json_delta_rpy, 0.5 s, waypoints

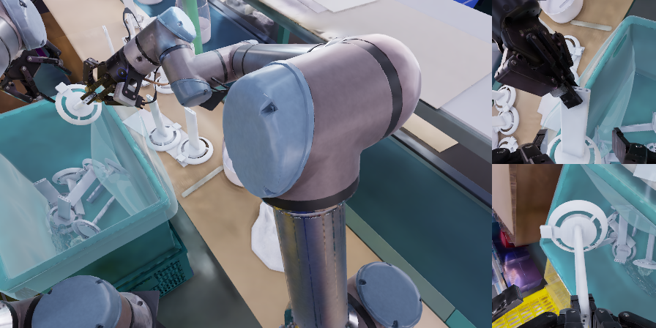R 477 353 263, -5 81 -58, -28 -57 -78, 11. L 478 410 297, 28 -33 -90, -82 40 -40, 73. Camera -112 13 749, 60 -6 -79, -6 -100 4

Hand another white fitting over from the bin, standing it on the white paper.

{"right": {"position": {"x": 93.9, "y": -27.4, "z": 11.6}, "rotation": {"roll": -10.8, "pitch": 18.0, "yaw": -30.6}, "grip": 0.00}, "left": {"position": {"x": -9.2, "y": 15.8, "z": 34.8}, "rotation": {"roll": 0.1, "pitch": -0.4, "yaw": -0.2}, "grip": 0.82}}
